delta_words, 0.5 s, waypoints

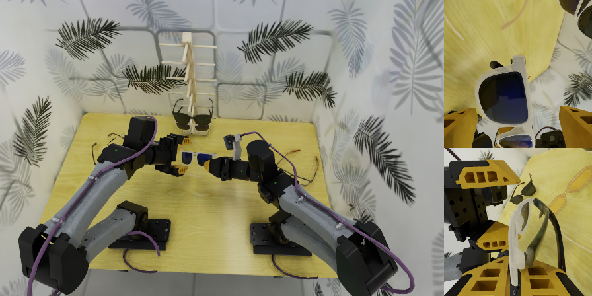R -44 695 361, -91 28 31, 40 80 45, 5. L -117 704 400, 65 67 36, 15 -58 80, 68. Camera 871, 0 86 52, 100 0 0

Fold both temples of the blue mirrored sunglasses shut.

R left 2 up 9 tipaway 2 ccw 1 tipleft 2 close 5 L left 14 up 1 near 8 tipnear 2 ccw 1 tipleft 1 open 1
